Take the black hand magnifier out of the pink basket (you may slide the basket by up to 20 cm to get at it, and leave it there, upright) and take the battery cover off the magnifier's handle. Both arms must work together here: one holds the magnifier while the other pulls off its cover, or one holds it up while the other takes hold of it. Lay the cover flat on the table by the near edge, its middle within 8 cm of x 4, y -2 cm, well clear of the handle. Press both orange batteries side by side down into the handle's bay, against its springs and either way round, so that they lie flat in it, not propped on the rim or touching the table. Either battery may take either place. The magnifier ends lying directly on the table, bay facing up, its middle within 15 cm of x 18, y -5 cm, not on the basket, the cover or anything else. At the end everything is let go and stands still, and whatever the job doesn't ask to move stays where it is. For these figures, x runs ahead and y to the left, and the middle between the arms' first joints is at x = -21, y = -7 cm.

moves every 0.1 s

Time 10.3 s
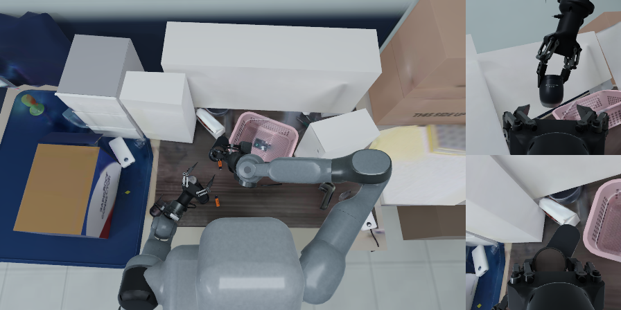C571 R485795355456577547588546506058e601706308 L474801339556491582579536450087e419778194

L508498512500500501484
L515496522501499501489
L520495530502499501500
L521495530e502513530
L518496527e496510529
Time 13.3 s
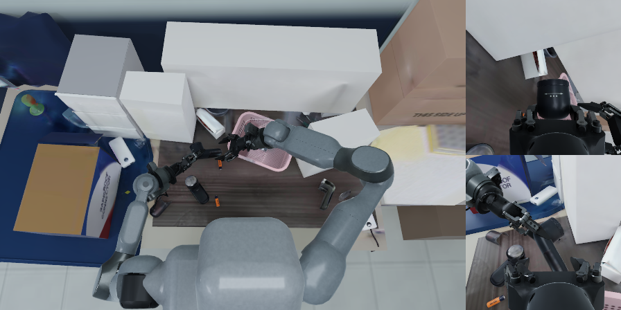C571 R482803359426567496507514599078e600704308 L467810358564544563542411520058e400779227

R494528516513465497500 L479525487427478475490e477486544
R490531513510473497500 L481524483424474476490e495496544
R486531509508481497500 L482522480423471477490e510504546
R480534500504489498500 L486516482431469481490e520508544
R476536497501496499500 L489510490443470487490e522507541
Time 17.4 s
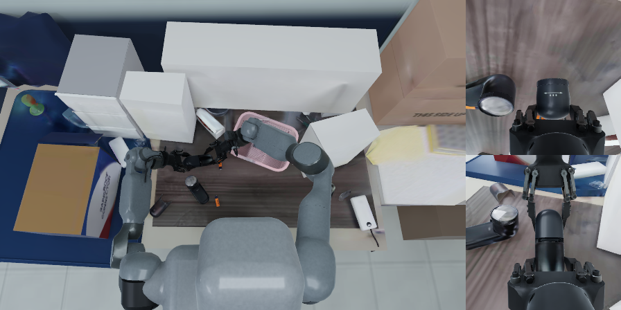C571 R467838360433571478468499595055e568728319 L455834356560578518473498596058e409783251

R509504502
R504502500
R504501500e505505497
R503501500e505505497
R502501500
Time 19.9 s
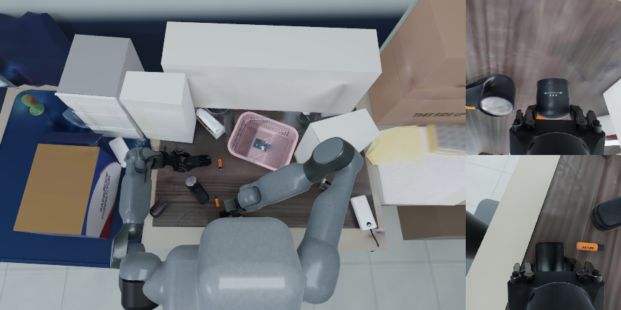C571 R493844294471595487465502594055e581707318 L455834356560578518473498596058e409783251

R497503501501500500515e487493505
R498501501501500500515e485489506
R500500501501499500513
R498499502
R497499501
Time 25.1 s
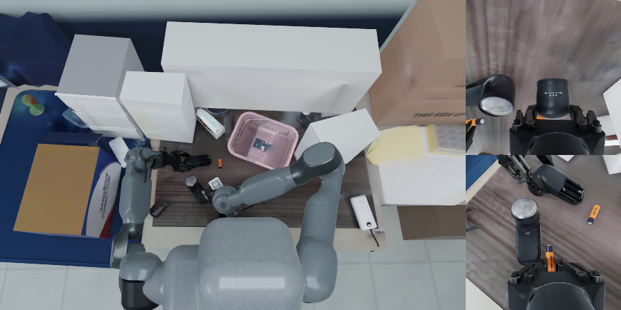C571 R478832321472593524575506565013e575719319 L455834356560578518473498596058e409783251

R500489545505464504490
R503492547505464504490
R502493548505465504490
R502495548505465504490e489464504
R500497547505464504490e477470508
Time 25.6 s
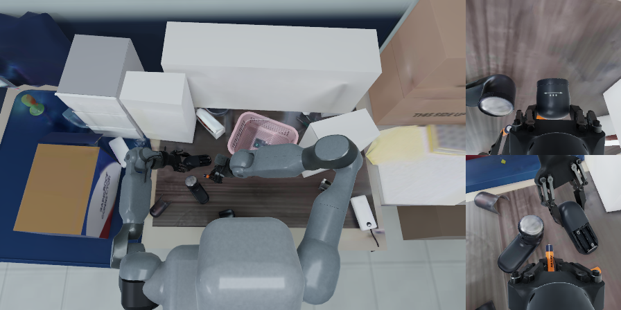C571 R473828339451587501514507599013e578704319 L455834356560578518473498596058e409783251

R500499545506465502490
R498500542505468502490
R495507537504476502490
R495514536503484501490
R496516521501493500490
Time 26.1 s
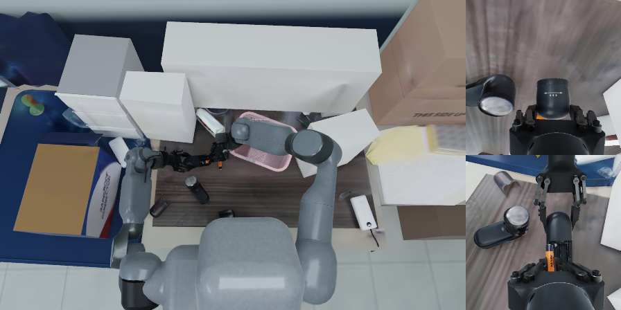C571 R471831356451586484469500595013e565704323 L455834356560578518473498596058e409783251

R496513515e494521501
R497507504e501515499
R497501501
hold
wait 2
R499501501
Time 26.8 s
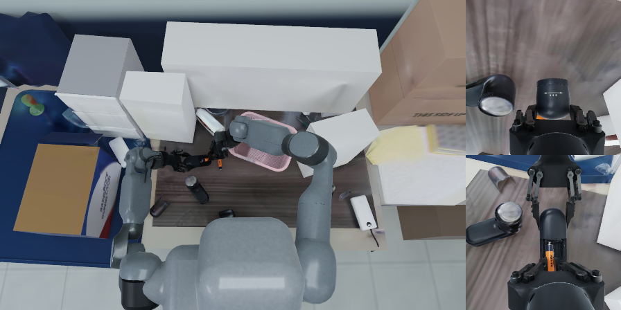C571 R470833358451586484469500595013e563709323 L455834356560578518473498596058e409783251

R498503500
R497506499
R495508498
R493504498e502512499
R492499498e503510499
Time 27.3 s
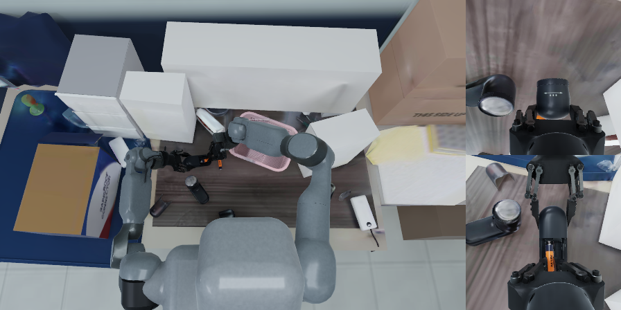C571 R468836358452586484469500595013e563713322 L455834356560578518473498596058e409783251

R493498498497500507490
R497501499496500512490
R499505499495501515490
R497504499495501516490
R499503499497501510514
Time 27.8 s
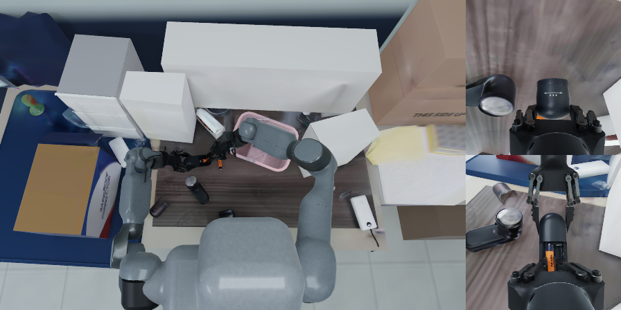C571 R467836358435573479468499595013e568721320 L455834356560578518473498596058e409783251

R499502499499501503507
R501492500500500501505
R505485502e512495498
R505488504500500500486e510498498
R501494503500501501486
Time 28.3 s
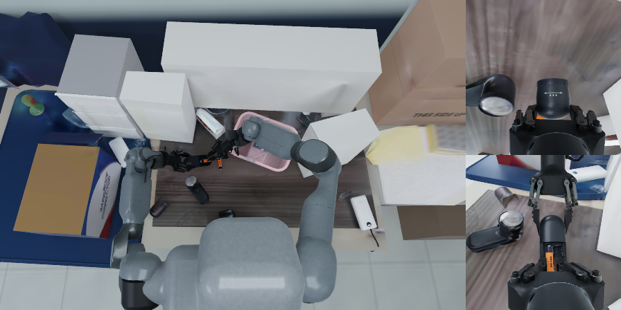C571 R469833358434572478468499595011e571722319 L455834356560578518473498596058e409783251

R497504499500500501492
R496510498
R494511497
R492510497
R498503498
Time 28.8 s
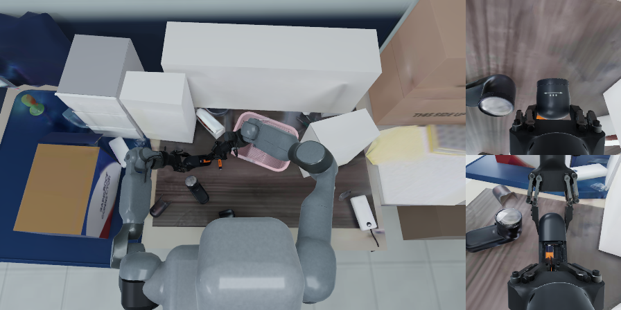C571 R467836358434572478468499595004e570725319 L455834356560578518473498596058e409783251

R503496500
R509496503
R514500505
R508507502
R500513500
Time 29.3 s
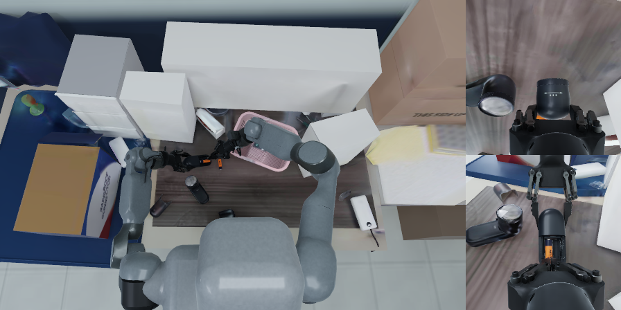C571 R471837359434572478468499595004e571725319 L455834356560578518473498596058e409783251

R497510498
R496504497
R499498499
R501495500e506501498
R501496500e506502498
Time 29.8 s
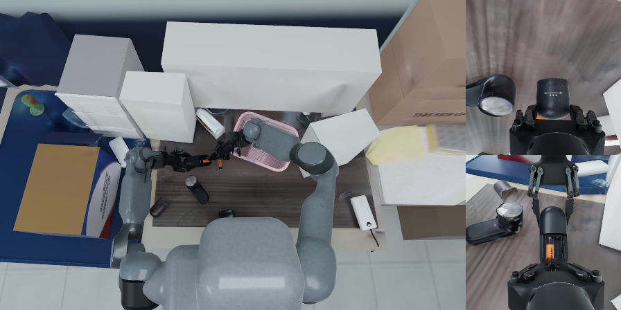C571 R471838359434572478468499595004e571726319 L455834356560578518473498596058e409783251

R500497501
hold
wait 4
R504495500
R508490502500501499500
R513484505499509498527
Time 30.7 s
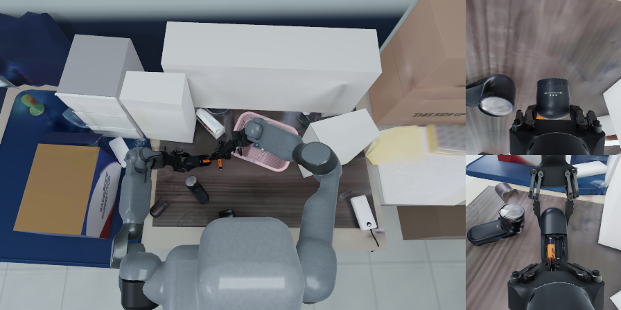C571 R473835359434572480471500596008e575725318 L455834356560578518473498596058e409783251

R515481505498517497527
R514484500496529495518
R510487497495538494505
R506489489495538494500
R505491488495537494500
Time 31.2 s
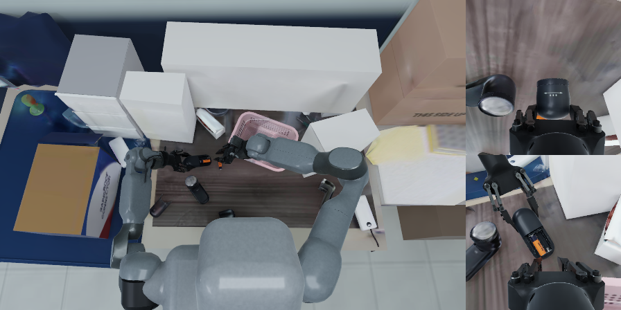C571 R480830361442580514532506594031e591720312 L455834356560578518473498596058e409783251

R503496487494536495500
R502500487494536495500e494513500
R502506487493538494500e480515508
R499508487494538492500
R496509487494537493500
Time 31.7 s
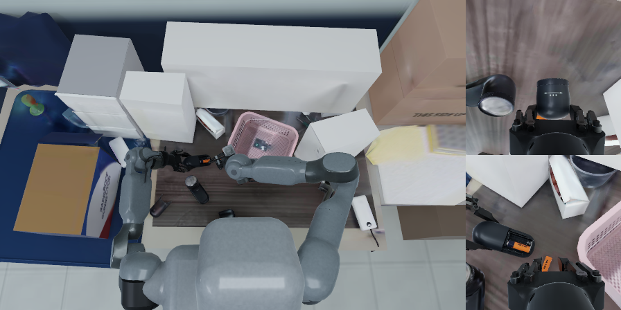C571 R487832359475589539588505547031e587729312 L455834356560578518473498596058e409783251

R492509485494534495500
R493507490496524496500
R493505493497515498500
R496503498499508499500
R497501499
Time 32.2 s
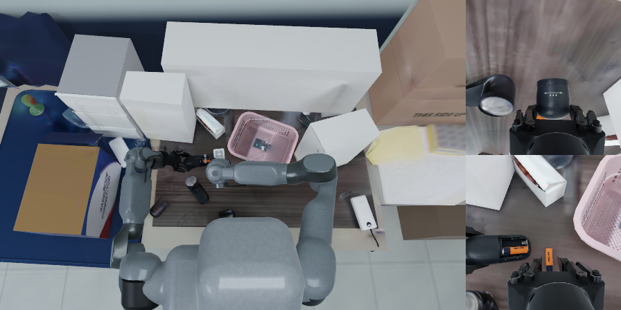C571 R487835356493591540599501515031e574738314 L455834356560578518473498596058e409783251

R498501499
hold
hold
R499504500
R500509501
R500518502
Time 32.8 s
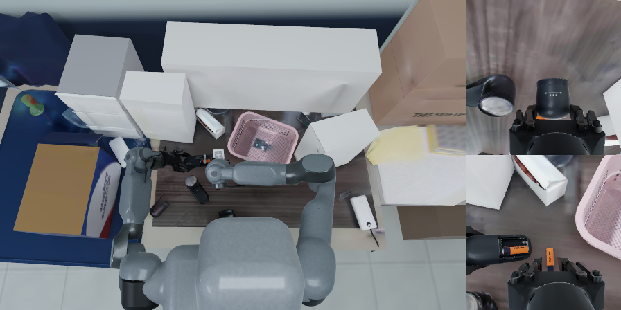C571 R486837356493591540599501515031e573739314 L455834356560578518473498596058e409783251

R500524501
R500520499
R499513499
R499505500499500500468
R500502500500500500468
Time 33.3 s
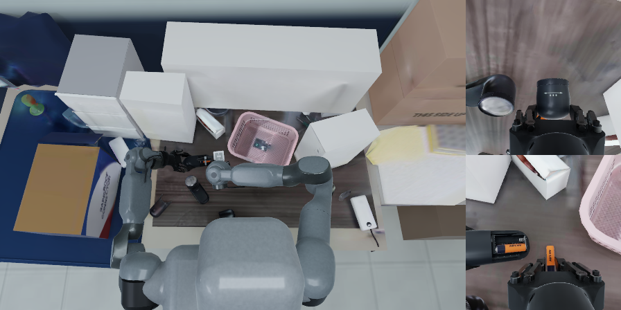C571 R486844356493592539599501515016e572741313 L455834356560578518473498596058e409783251

R499501500500500500480
R499500500500500500487
R499500499500500500487
R499500499500500500487
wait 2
R500491500
R500482500500499500490
R498472503501490502490
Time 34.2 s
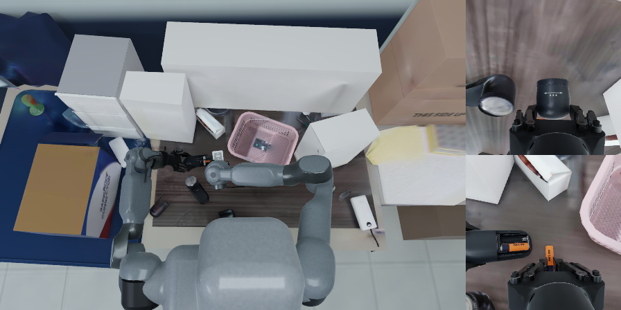C571 R485840355491592539598502519013e573739313 L455834356560578518473498596058e409783251

R498467506502483502490
R499474509504473503490
R496483509504464504490
R503491508504463504490
R503490511504463504490
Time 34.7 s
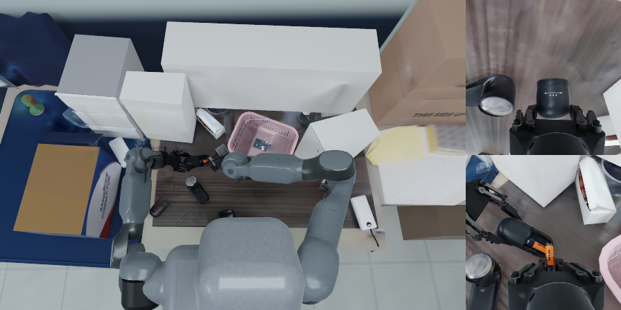C571 R478830356462588529570507571013e585726314 L455834356560578518473498596058e409783251

R503493510504463503490e508453506
R503493513505463503490e495451511
R502495514506461502490
R499496514505462503490
R497499512505463503490
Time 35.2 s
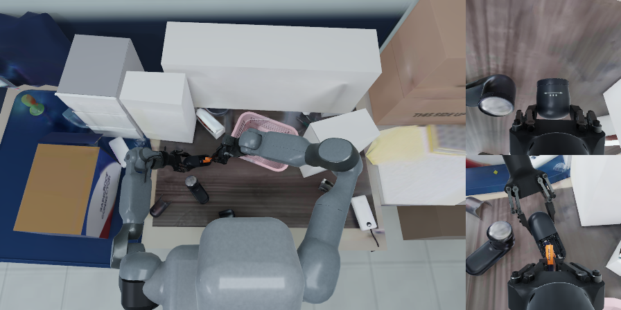C571 R474827357443582498504505600013e581711318 L455834356560578518473498596058e409783251

R496500512505464503490
R491507512504473501490
R487514514503483500490
R486516507501491500490
R489514506
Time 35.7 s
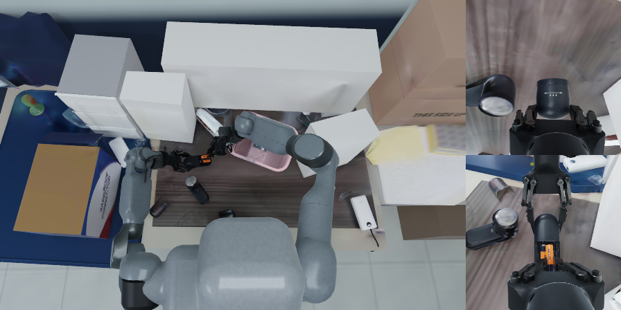C571 R469831361444581481468500595013e567714322 L455834356560578518473498596058e409783251

R495508503
R498503501
hold
hold
hold
R501503500500501500490
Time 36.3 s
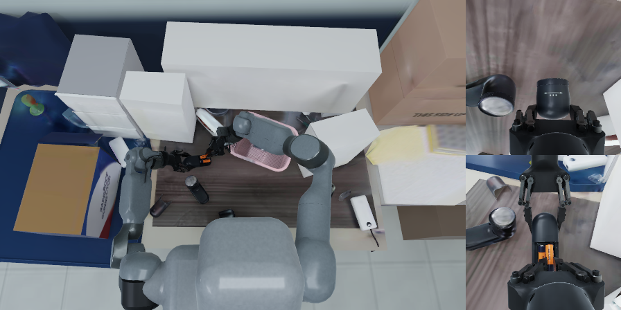C571 R468833362444581481468500595013e564716322 L455834356560578518473498596058e409783251

R501505500
R499507499
R498508500
R495504499
R493499498e501506499
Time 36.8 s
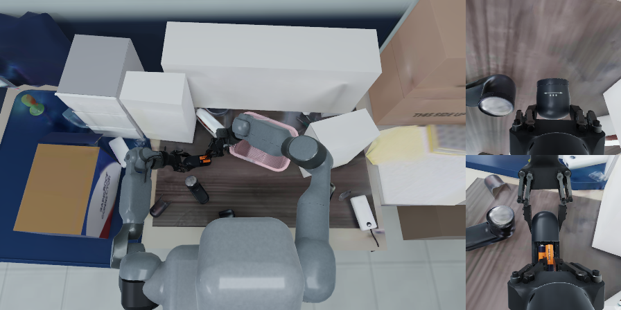C571 R466835361444581482469500595013e564719322 L455834356560578518473498596058e409783251

R494499499498501505490e507514496
R495500498496501512490
R497502499495501515490
R496502499495501516490
R497502499496501510514
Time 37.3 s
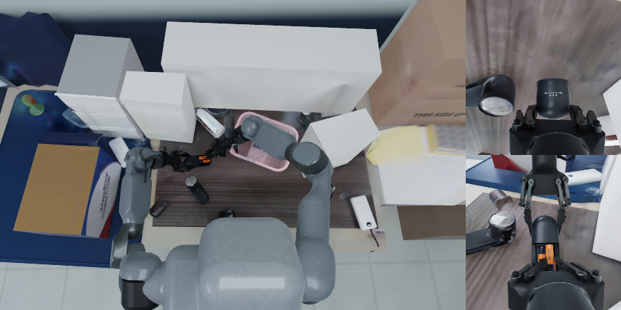C571 R466836361430568477469500595013e567728319 L455834356560578518473498596058e409783251

R497500499498501504507
R501492501500499501505
R507486503501498501500
R507489505501499501486
R505496504501501500486
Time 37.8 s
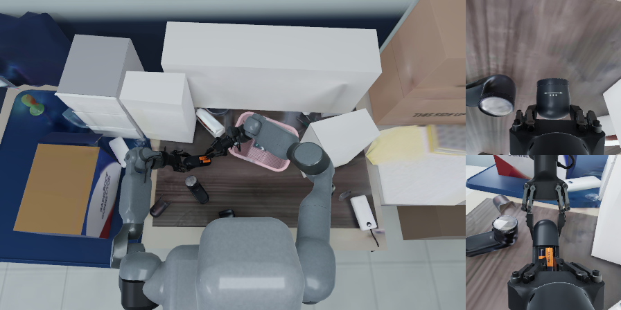C571 R466833361428566476468499595011e568729319 L455834356560578518473498596058e409783251

R499504500500501500492
R498509500e498511497
R496511499e496513497
R494510498
R497501499
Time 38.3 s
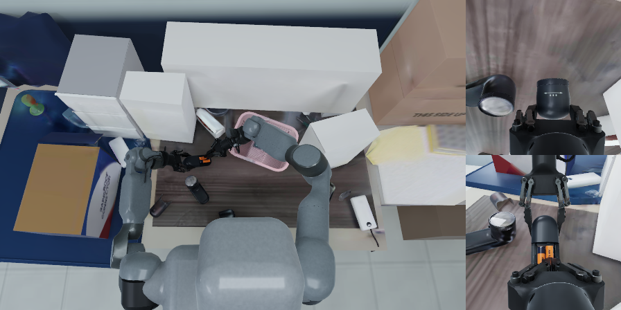C571 R465836361428566476468500595004e567732318 L455834356560578518473498596058e409783251

R500493499
R497489500
R495489501
R492498500
R493507500
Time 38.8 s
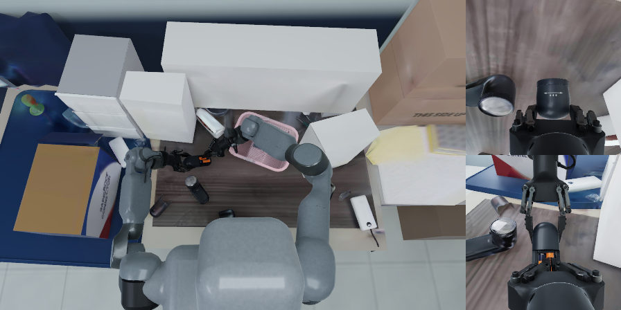C571 R463834360428566476468499595004e567730318 L455834356560578518473498596058e409783251

R495507499
R498503499
R501498500
R502495501
R502495501e506501498
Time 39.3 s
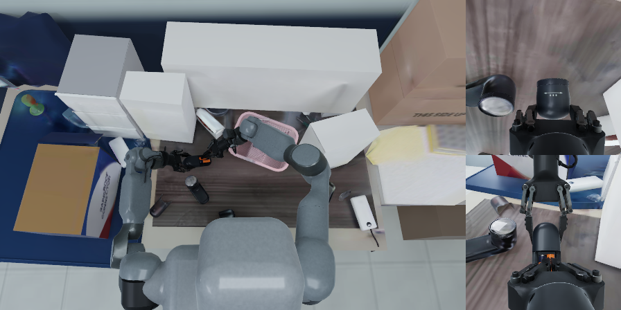C571 R462834360429566476468499595004e566731318 L455834356560578518473498596058e409783251

R503497502e505503498
R501499501
R502501500
hold
R502500501
R502500501
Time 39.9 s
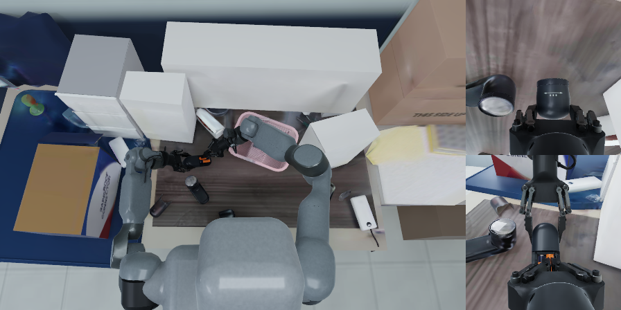C571 R462834360428566476468499595004e568732318 L455834356560578518473498596058e409783251

hold
hold
hold
R503495501
R506490502
R516483500501505499540
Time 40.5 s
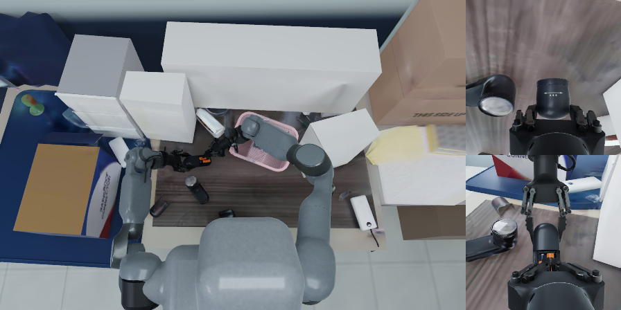C571 R464832360428566476468500595004e569731318 L455834356560578518473498596058e409783251

R524478496500510498540
R538481484499519495540 L503498499
R545485476500528494524 L506495499
R548488465499529494513 L516494498
R547490464498530494505 L525493498
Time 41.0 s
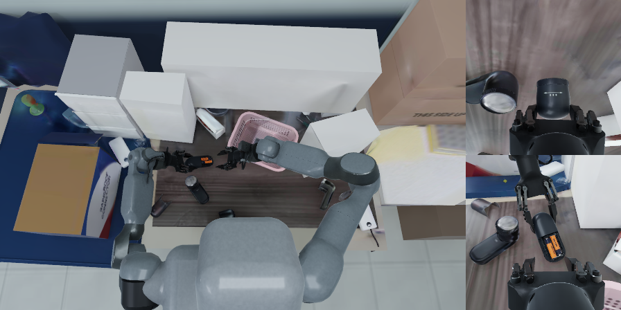C571 R484825353433574509513500599058e600719306 L459834355560578518472499596058e410783250

R533491472499522496500 L526495498
R520493478499513499500 L522498500
R509497491499507500500 L513499501
R503500496 L507501501
hold
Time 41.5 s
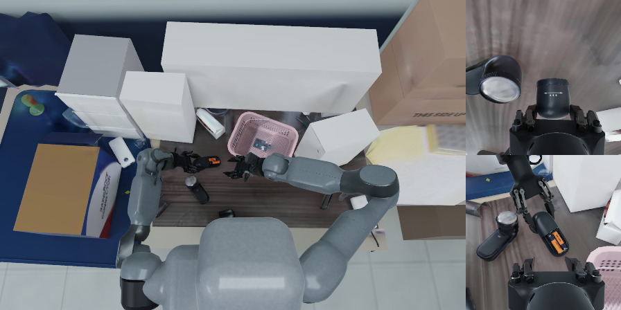C571 R492823347438576519530500595058e611718298 L466834354560578518473498596058e414785250

hold
hold
hold
L500501500500500500520
L500501500500500500520
L500500500500500500517
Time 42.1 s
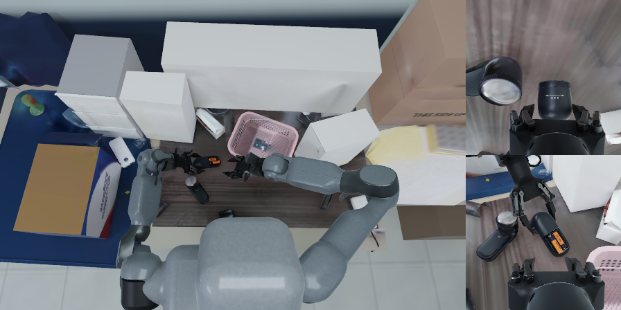C571 R492823347438576519530501595058e611718298 L467835354560578518473499596074e414785249

L500496502501500499505
L500497502
L500497502
L500498501
L500498501
hold
